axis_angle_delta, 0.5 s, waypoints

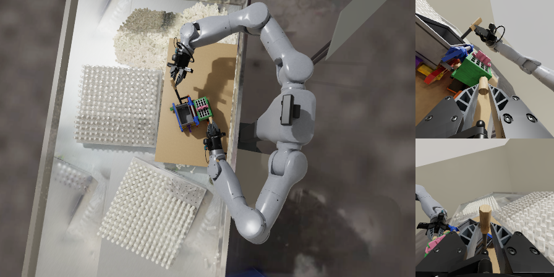R 533 -136 243, 26 96 -14, 90 -29 -32, 18. L 325 20 174, 24 -95 -18, -64 -30 71, 17. Camera 334 175 1167, 1 -7 -100, -99 -10 0

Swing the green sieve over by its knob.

right position: 0.0 0.0 0.0; gripper: 0.0
left position: 0.0 0.0 -0.2; rotation: 0.59 0.00 -0.81 0.2; gripper: 0.0
